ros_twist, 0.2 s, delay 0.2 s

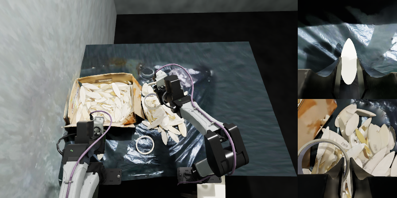R 377 -55 114, 64 44 -63, 55 -83 -2, 10. L 129 225 83, 42 -5 -91, -6 -100 2, 27. Camera -48 -10 918, 45 1 -89, -1 -100 -1

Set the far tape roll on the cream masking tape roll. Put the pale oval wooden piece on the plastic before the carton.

right_twist: {linear: {x: -0.147, y: -0.011, z: -0.012}, angular: {x: 0.00, y: 0.03, z: 0.04}}
right_gripper: {position: 0.000}
left_twist: {linear: {x: -0.002, y: -0.001, z: -0.149}, angular: {x: 0.02, y: 0.00, z: 0.02}}
left_gripper: {position: 0.000}
